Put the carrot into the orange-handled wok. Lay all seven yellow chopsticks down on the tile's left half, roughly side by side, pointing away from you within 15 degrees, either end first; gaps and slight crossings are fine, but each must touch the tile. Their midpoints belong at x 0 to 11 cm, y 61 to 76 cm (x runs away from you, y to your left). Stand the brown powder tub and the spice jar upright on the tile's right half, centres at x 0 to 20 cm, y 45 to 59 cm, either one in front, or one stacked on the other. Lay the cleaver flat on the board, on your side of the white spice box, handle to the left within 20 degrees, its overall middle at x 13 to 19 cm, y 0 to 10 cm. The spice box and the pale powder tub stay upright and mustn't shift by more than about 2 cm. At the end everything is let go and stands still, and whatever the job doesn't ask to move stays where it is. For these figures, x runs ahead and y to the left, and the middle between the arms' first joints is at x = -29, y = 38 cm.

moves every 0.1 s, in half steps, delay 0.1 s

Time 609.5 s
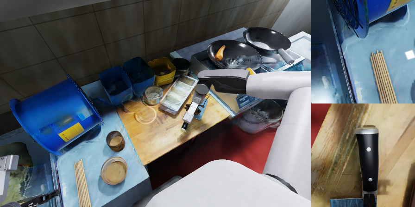C554 R548685360495600500416496554005e609579320 L398657260491593534597500525069e422593159

R502504501500500500529
R502502501500500500510
hold
hold
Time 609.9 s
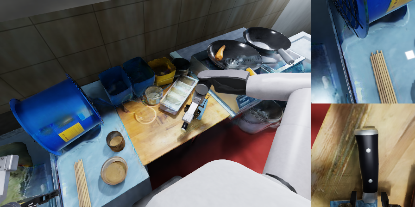C554 R549686360495600499416496554038e609581320 L398657260491593534597500525069e422593159

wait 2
R496502490503500499500
R490502478504500500500
R486500472504498500500
R487500475504498500500
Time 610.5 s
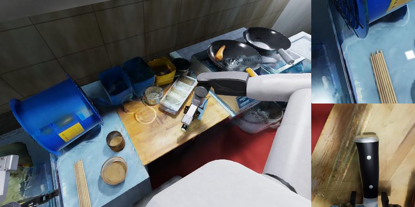C554 R547686358496600501416496554038e610581320 L398657260491593534597500525069e422593159

R485500474506498500500e516518494
R486500472506498500500e518522494
R485502468
R488502473503498499500
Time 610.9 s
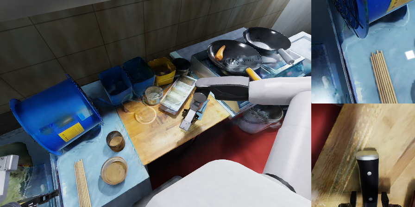C554 R544686353496600505416493553038e612583319 L398657260491593534597500525069e422593159

R490500478504498500500
R489500480
R492500483504500500500
R491500485e504512500
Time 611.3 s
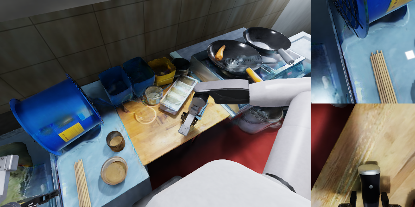C554 R542686349496600508415492552038e612583319 L398657260491593534597500525069e422593159

R492500483503498499500e504514500
R494502484
R494502484502498501500
R494500489
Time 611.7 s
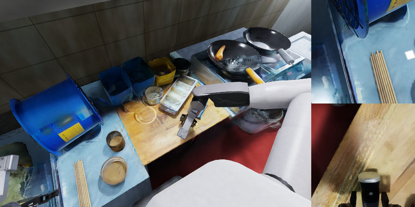C554 R541686346496599510415491552038e613585319 L398657260491593534597500525069e422593159

R495500491
R496502494
R495502491503500499500
R496500490
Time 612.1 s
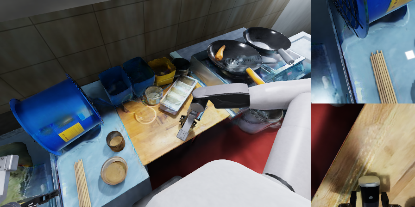C554 R540686345496599511415491552038e613585319 L398657260491593534597500525069e422593159

R494500489
R495500491502498501500
R495500491
R495500491
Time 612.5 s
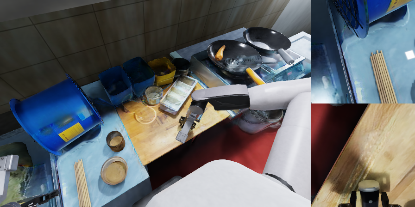C554 R539686343496599512414490551038e612585319 L398657260491593534597500525069e422593159

R495500491503500499500
R496500490
R496502490
R496502494
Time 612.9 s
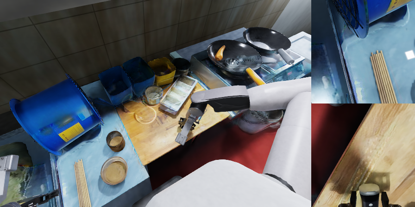C554 R539686341496599513414490551038e612585320 L398657260491593534597500525069e422593159

R497500497502500501483
R499500497502500501483
R501500498500500500490
R500500500500500500491
